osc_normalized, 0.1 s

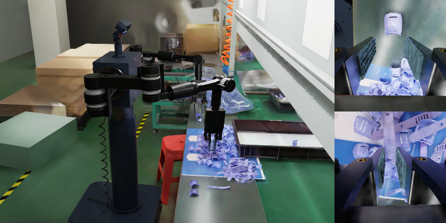R 552 -158 77, -4 -2 -100, 98 18 -4, 14. L 462 400 67, 6 -39 -92, 94 33 -7, 40. Base. Camera 539 -1769 856, -12 93 -34, 99 13 0

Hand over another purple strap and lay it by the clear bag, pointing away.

[0.001, 0.010, 0.013, -0.034, -0.017, -0.001, 0.75, 0.000, 0.000, 0.000, 0.000, 0.000, 0.000, 0.05, 0.000, 0.000, 0.000]
